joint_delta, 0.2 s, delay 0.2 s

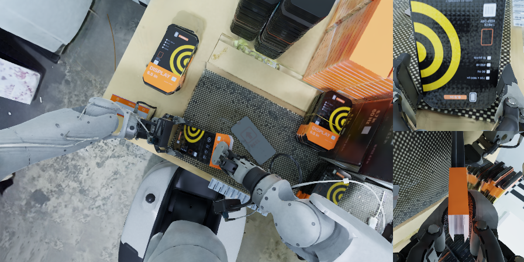R joints -40 -44 10 -123 -148 -42 -5, 292 33 139, 25 67 -70, -4 73 69, 14. L joints 38 -40 13 -75 68 -23 48, 287 125 39, 5 -95 -30, -100 -4 -4, 91. Camera 337 107 708, -2 -1 -100, 30 -95 0

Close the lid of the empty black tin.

R449488488472485476624496 L500500500500500500500483
